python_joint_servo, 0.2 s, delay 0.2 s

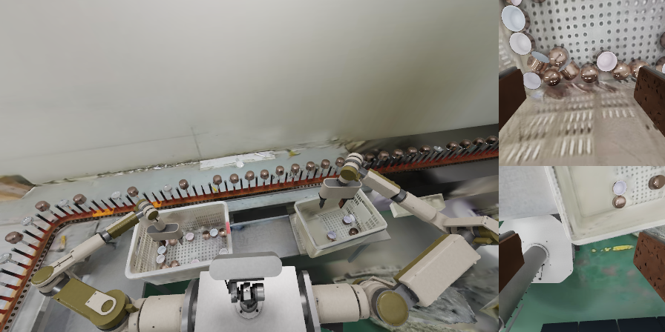R joints 25 31 -110 -68 -104 -125, 399 -396 525, -1 4 -100, -3 -100 -4, 84. L joints 10 23 -110 96 -83 136, 370 406 285, -1 0 -100, 2 -100 0, 84. Camera -104 -18 1379, 67 -1 -74, -5 -100 -3
right.servo_j([0.431, 0.533, -1.920, -1.195, -1.818, -2.176])
right.gripper.move(0.084)
left.servo_j([0.173, 0.401, -1.918, 1.680, -1.447, 2.367])
left.gripper.move(0.084)

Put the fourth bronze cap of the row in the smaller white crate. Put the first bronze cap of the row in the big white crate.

right.servo_j([0.429, 0.537, -1.924, -1.193, -1.815, -2.173])
left.servo_j([0.021, 0.483, -1.884, 1.621, -1.511, 2.351])
